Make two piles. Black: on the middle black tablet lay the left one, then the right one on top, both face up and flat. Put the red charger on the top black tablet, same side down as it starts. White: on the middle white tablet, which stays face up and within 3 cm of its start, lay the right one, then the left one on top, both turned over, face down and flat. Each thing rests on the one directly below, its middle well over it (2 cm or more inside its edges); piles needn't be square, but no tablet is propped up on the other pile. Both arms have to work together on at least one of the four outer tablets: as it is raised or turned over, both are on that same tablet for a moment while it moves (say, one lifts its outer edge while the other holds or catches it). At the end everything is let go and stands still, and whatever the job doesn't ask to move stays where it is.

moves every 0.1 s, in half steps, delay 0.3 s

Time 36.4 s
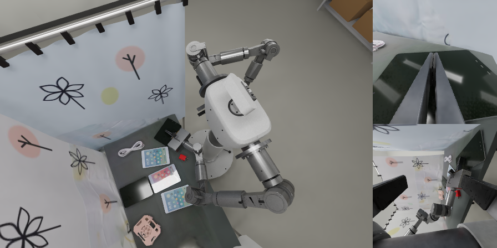C570 R523774363414513450512599506094e617696433 L465822345424532557560500580000e528762228

L535508491498510498500
L552504487498514498500e514506454
L500500500500500500500
L500500500500500500500
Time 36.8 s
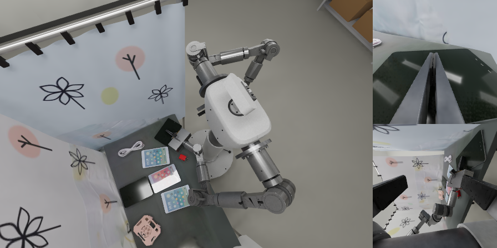C570 R523774363414513450512599506094e617696433 L467823345426531559562500578000e533767227

L514508501498506498500
L501508496
L496502499
hold
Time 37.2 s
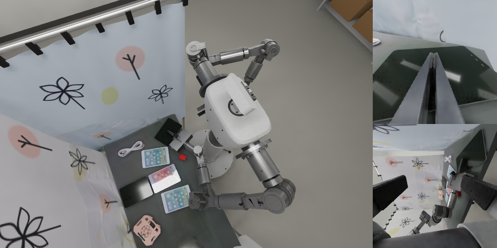C570 R523774363414513450512599506094e617696433 L469823345427532561564500576000e534767224

hold
L519502496500506500500
L539502492498512500500
L552504487497516497500
L560502488497518497500
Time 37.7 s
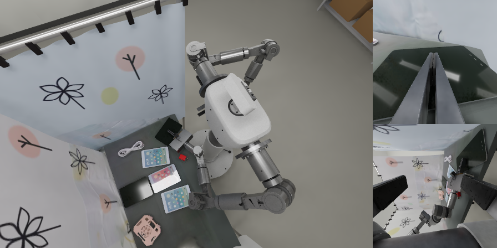C570 R523774363414513450512599506094e617696433 L470823345429532562566500575000e533766223

L560504486498518498500e512496455
L558504486498518498500e514498454
L552504485497518497500
L550506488497520497500
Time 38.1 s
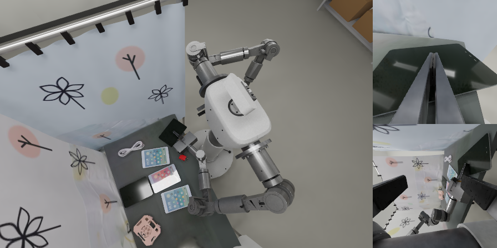C570 R523774363414513450512599506094e617696433 L481823343437534570574500567000e533764216

L535502491498512500500
L500500500500500500500
L500500500500500500500
L505502497
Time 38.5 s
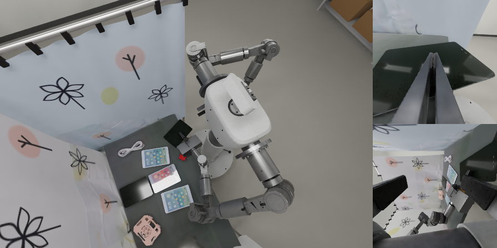C570 R523774363414513450512599506094e617696433 L491823341447536577582501557000e533761208

L502502498
hold
hold
L516502491
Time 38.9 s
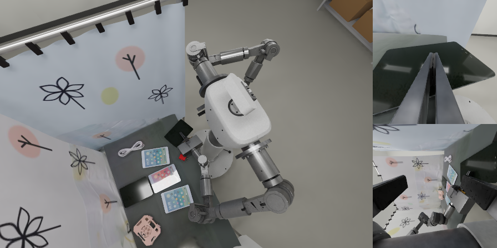C570 R523774363414513450512599506094e617696433 L493823341448536577583500556000e533761208

L532504484500504500500
L530504486
L521502490
L514492493
L508480491
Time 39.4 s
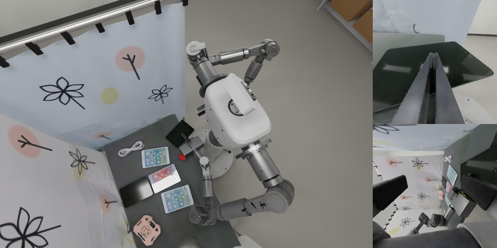C570 R523774363414513450512599506094e617696433 L496823339448535578583501555000e535762206

L509462488
L510448482
L510454484
L507464487
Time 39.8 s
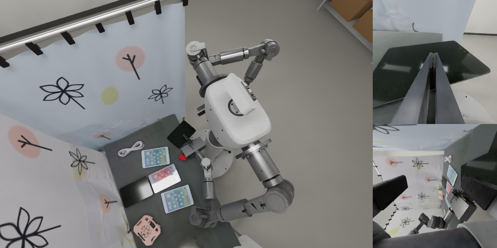C570 R523774363414513450512599506094e617696433 L499821337449537578584500555000e535760203

L504480493
L500496498
hold
hold
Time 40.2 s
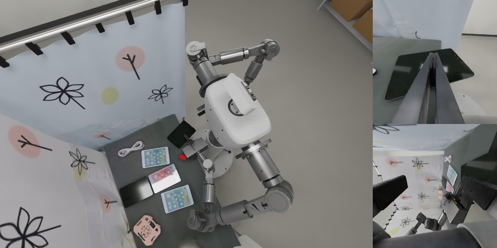C570 R523774363414513450512599506094e617696433 L501813334449536578584500555000e531754200

L505498497489510514540
L510498492480520526540
L515498487472530543528
L520496484463540558505
L524498483457544566500
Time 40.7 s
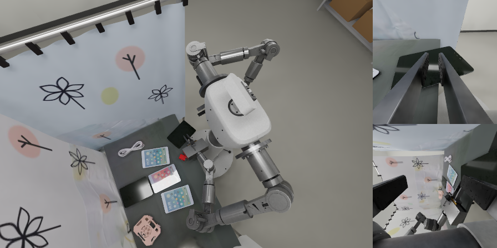C570 R523774363414513450512599506094e617696433 L502813333450538578586509550028e529751200

L525500481455546574500e463444519
L524514485468530573500e506516501
L517526487484514566500
L524540491492504564500
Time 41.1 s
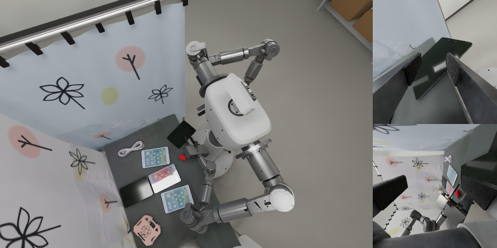C570 R523774363414513450512599506094e617696433 L507813329457540581580558514044e521740203

L520544492500498566500
L526546495505498564500e602630503
L527544498503500562500e596612519
L507532514501500543500
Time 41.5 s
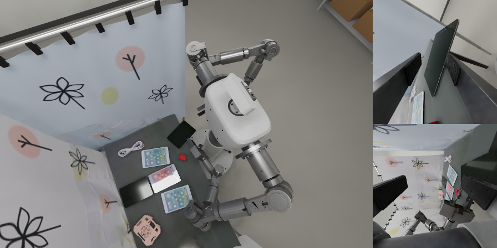C570 R523774363414513450512599506094e617696433 L511818327447525581540592497044e528752204

L492520535501500523500
L478504555502500511500
L470500561
L473498551
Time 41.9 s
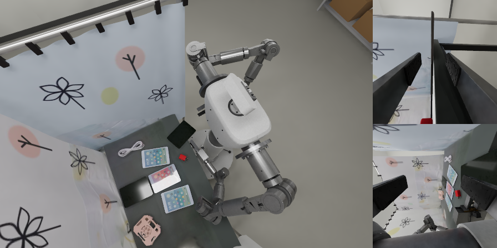C570 R523774363414513450512599506094e617696433 L513827327441503581503600498044e543772208

L479498540
L491500523e510510508
L497500505e511508494
hold
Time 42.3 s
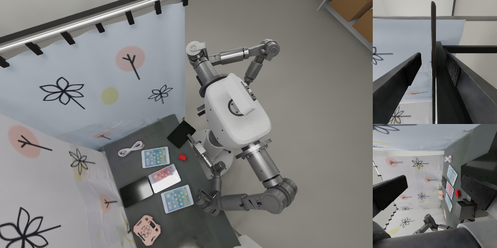C570 R523774363414513450512599506094e617696433 L507827338441500581499600499044e542774217

hold
hold
R500500500500500500460 L502500500500500500460
R500500500500500500460 L502500500500500500460
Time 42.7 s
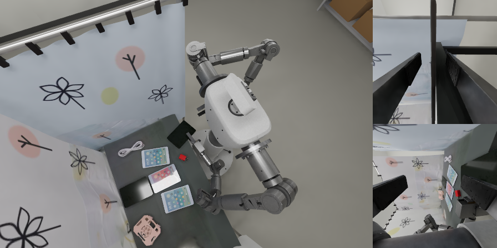C570 R523774363414513450512599506094e617696433 L506827340441500581500600500044e543775218

R500500500500500500470 L500500500500500500476
R500500500500500500487 L500500500500500500495
R500500500500500500495 L500498500500500500495
L500500500500500500495
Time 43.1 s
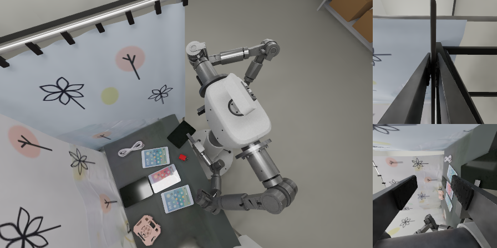C570 R523774363414513450512599506054e617696433 L506827341441500581500600500006e543775218

hold
hold
R500500500505500503500 L502478500
R500500500509498504500 L504458501502500500495
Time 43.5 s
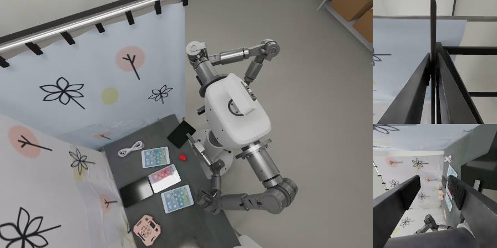C570 R523774363414513450512599506046e617696433 L506827340441500581500600500006e543775218

R500500500509498504500 L504438499504500501495
R500500500509500506500e498508518 L502422498505502503495
R500500500509500506500e497510524 L495406497508510500495e472458459
R500500500509498504500 L490396498509516498495e459440452
R500500500509498506500 L477398493515530495495
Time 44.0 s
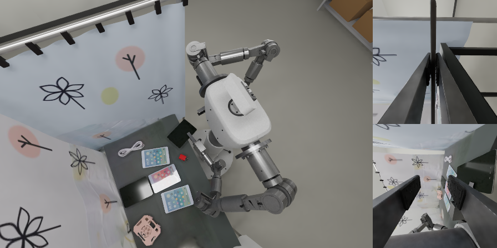C570 R523774363414513450508599512046e617696432 L507818340441499581500600501006e540771214

R500500500509498506500 L468400489524542491495
R500500500511498506500e497504514 L464404486526548493495
R500500500511498506500e498506518 L464408486526552493495
R500500500507498504500 L490452479517540514495
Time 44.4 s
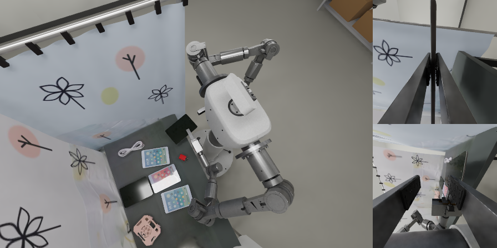C570 R523774363414513450504598518046e617696434 L505796340456492590507599513006e530757207

R500500500509500504500 L516496471509528537495e499510512
R500500500505500503500 L541510490504516528495e517532496
Re496510520 L554508507502506519495
Re496510526 L560500523500502508495
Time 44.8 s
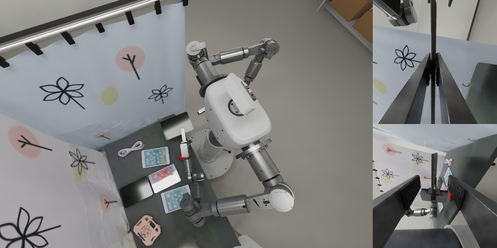C570 R524775363414513450500597526046e617697435 L499781336488476596509596525006e518740210

L562492534
L547492527
L535494520e518526492
L516498510e516520491
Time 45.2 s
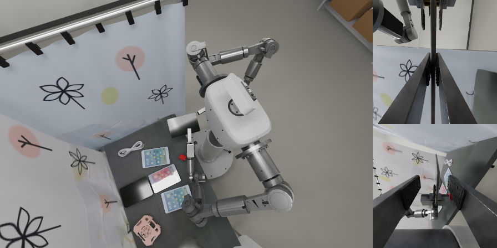C570 R524775363414513450499596528046e617697437 L511783338496475597498597525006e521746209

Re497506514
Re497504512
hold
R500500500500500500460
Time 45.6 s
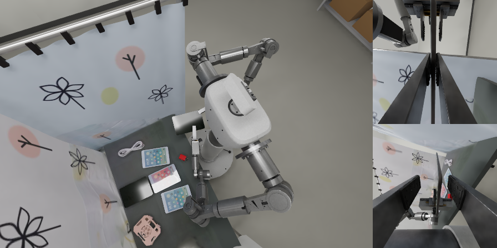C570 R524775363414513450499596528046e617698437 L517782341496475597499597525006e524749208

R500500500500500500460
R500500500500500500479
hold
hold
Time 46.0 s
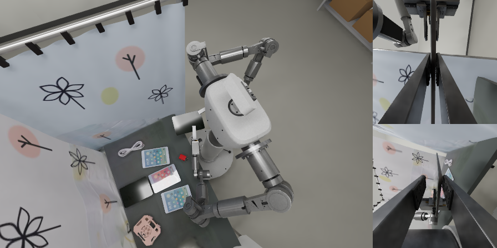C570 R524775363414514450499596528017e616698438 L517782341495474596499597526006e524749208

hold
R500500500497500497500 L500496500497500497495
R500500500493502494500 L498494500491500494495
R500500500485502493500 L498492498485502493495
R500500500480502490500 L499490496482504490495
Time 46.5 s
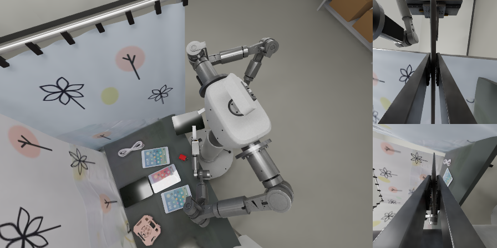C570 R524776363414514451501596527007e616698438 L517781341495474596500597526006e524748207

R500500498478502487500 L499488496476504487495e492450459
R502500498475504484500 L497484495474504486495e495446456
R502500500475504484505 L497484495474504486495
R500500500475504484500 L497484497472504486495
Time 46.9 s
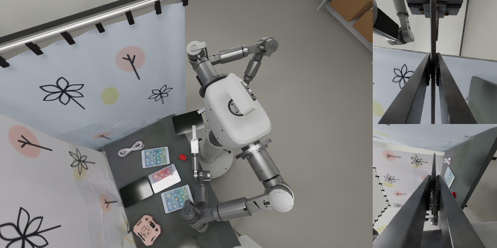C570 R523775363414514451508599515006e616699440 L517779341495486599507599515006e521740203

R500500498478504487500 L495486497476502489495
R500500500482502490500 L494488499482502490495e500468480
R500502500491500494500 L498494500489502496495e505492485
hold
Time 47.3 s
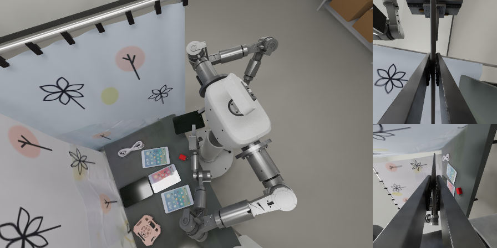C570 R524775363414515451519598496006e616699441 L517776341498506600519598495006e519728197

hold
hold
hold
R500500500500500500539
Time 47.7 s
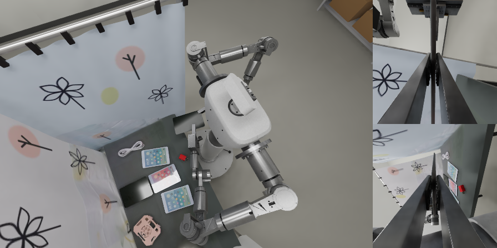C570 R524775363415514450523597489006e616699441 L516774341499512599522597488006e519724194

R500500500500500500539
R500500500498500500521
hold
hold
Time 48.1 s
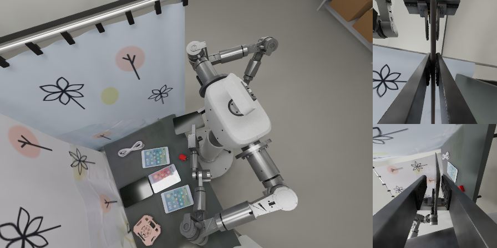C570 R524775363415514450522597491034e616699441 L516775340499513599521597487006e519724194

hold
L482504490
L462506477
L438508464502500500495
L420510452e491466502
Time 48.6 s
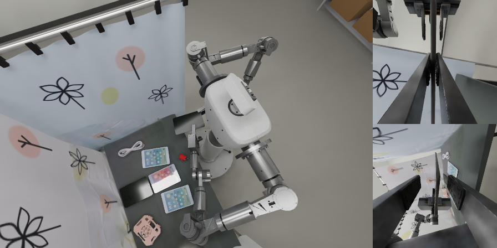C570 R524775363415514450522597490045e616699441 L516775340500513599522597487006e519723195

L413506438514484491495e524528466
L415498429529470480495
L416498423537464471495
L419496421541460470495
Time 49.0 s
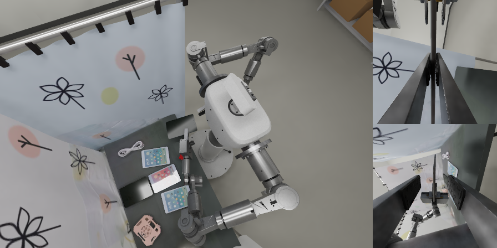C570 R524775363415514450522597490045e616699441 L501776332497510600524597491006e517718195

L421498422542458468495e572602462
L421498420542458466495e571594472
L420496417542458466495
L420496417542460468495
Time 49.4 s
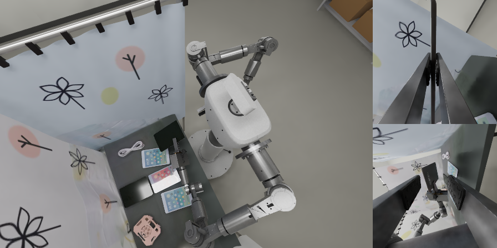C570 R524775363415514450522597490045e616699441 L483775315470485594541587527006e528735186

L423500420535460469495
L425506422529460469495
L428516425513460470495
L429522423500460471495
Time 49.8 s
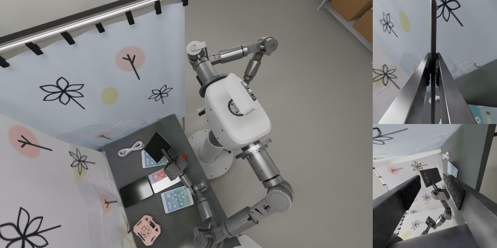C570 R524775363415514450522597490045e616699441 L466774298437471572545562564006e541751182

L434534426482464470495
L437538429468466469495e476452478
L441544430457468470495
L441548432447470468495
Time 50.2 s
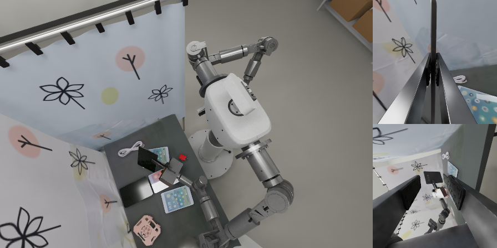C570 R524775363415514450522597490045e616699441 L450777282414483548534551579006e546755180

L442550434446470468495
L442542434443472471495e432434543
L444544437443472469495e439456556
L446548437447470468495
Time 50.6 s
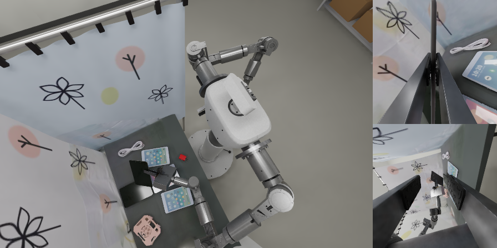C570 R524775363415514450522597490045e616699441 L438787266405518524530570565006e536741180

L452538447453474473495
L462532459460480479495
L472530469472486486495
L481528484485492493495e478488544
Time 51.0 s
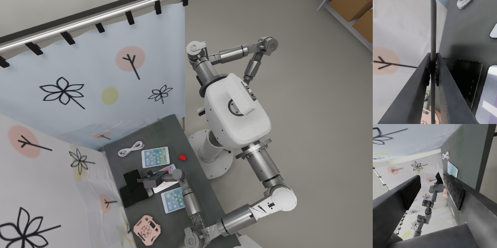C570 R524775363415514450522597490045e616699441 L426797252410543491537585538006e523730192

L486532491493498496495e485492532
L487534495
L489534494
L493534496
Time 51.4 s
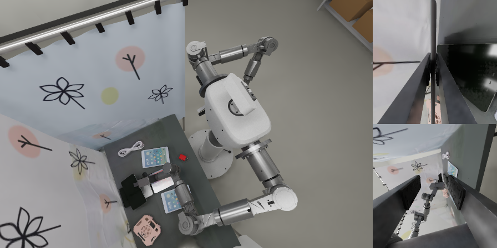C570 R524775363415514450522597490045e616699441 L421804246416548475542587526006e516727204

L496520499e495502513
L500504500e494492509
hold
hold
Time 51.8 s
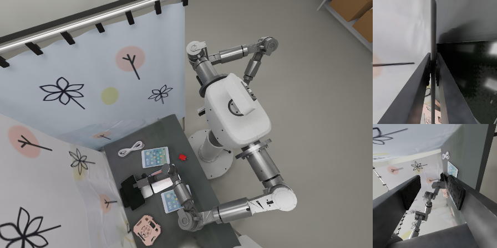C570 R524775363415514450522597490045e616699441 L419811244416548475542587525006e516730206

hold
L500500500500500500540
L500500502498500500540
L500502502497500497540
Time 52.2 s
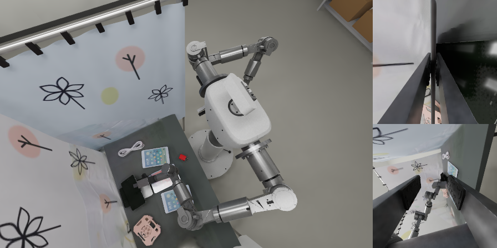C570 R524775363415514450522597490045e616699441 L419811244416548475542587525006e515729207

L500502502495500495540
L500500502495502495537
L499500504493502494515e488476516
L500502502493502494500e486474519
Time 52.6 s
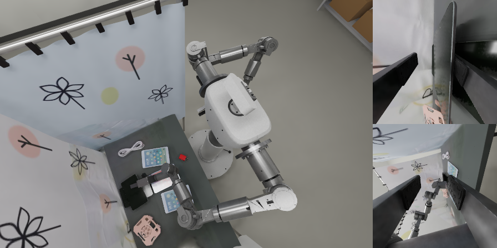C570 R524775363415514450522597490045e616699441 L418811245416548474543587523068e515728208

L499500504493502494500
L498500502495502495500
L500500502497502497500
L521498509
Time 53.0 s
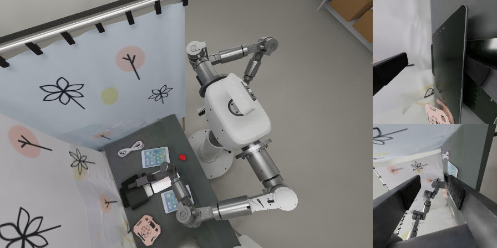C570 R524775363415514450522597490045e616699441 L418811245418551473547586519094e513725210

L540496515e495488505
L557486520e496482501
L565474522
L548450516
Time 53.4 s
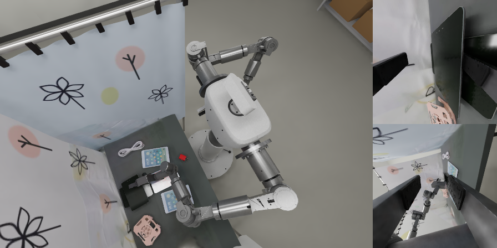C570 R524775363415514450522597490045e616699441 L421811246419551472548586517094e513723211

L527428510
L515438505
L508458500
L503482503
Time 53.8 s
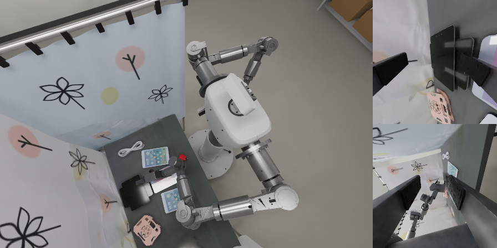C570 R524775363415514450522597490045e616699441 L432802250418551473548586516094e512718209

hold
hold
hold
L518504510507494497464
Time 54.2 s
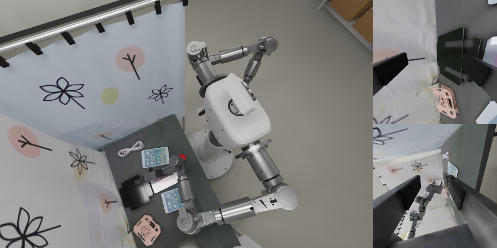C570 R524775363415514450522597490045e616699441 L433794251418551473548586517094e513716206

L534508522517488496464
L554514536529482496483
L570518546538478494500
L586520555547474492500
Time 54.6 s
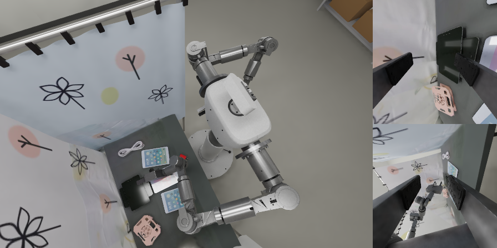C570 R524775363415514450522597490045e616699441 L435795251420552472548585521069e513717206

L597522562553470491500e534598495
L601522565550472488500e541612499
L605524563548474484500
L603518565545480479500
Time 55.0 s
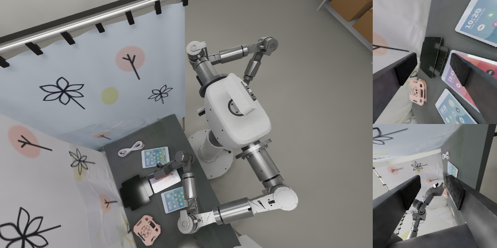C570 R524775363415514450522597490045e616699441 L452798263427564477544571555060e515727207

L601512565542486476500
L603510565537490471500
L603508565535494469500
L584506555530498474500
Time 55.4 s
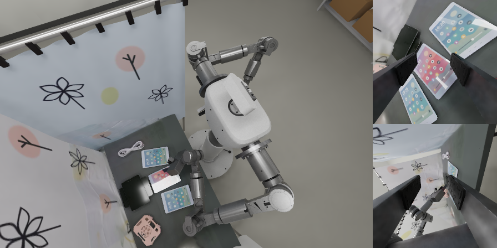C570 R524775363415514450522597490045e616699441 L473802277439578491539540583059e522744207

L572506544525498477500
L551504531516498483500
L536502522511500488500e501498496
L518500512505500495500e495490495
